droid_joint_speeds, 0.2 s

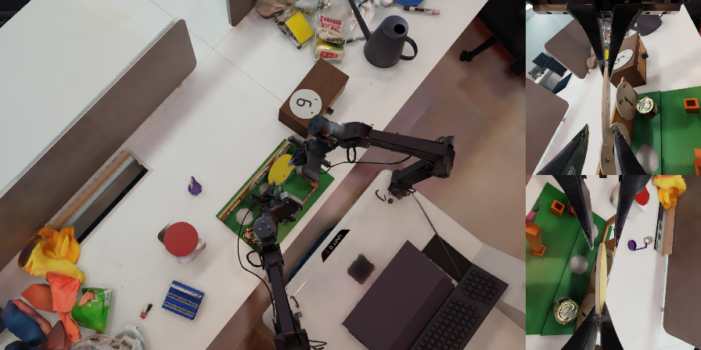R joints 27 80 76 -45 -23 -82, 314 -76 227, 34 62 -71, 78 24 58, 4. L joints -35 77 43 17 24 47, 303 8 212, 47 -84 -27, -77 -24 -59, 26. Camera 152 249 1498, 16 -18 -97, -76 -65 0

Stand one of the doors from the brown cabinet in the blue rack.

[0.00, 0.00, 0.00, 0.00, 0.00, 0.00, 1.00, -0.03, 0.08, 0.02, 0.06, -0.03, -0.01, 0.71]
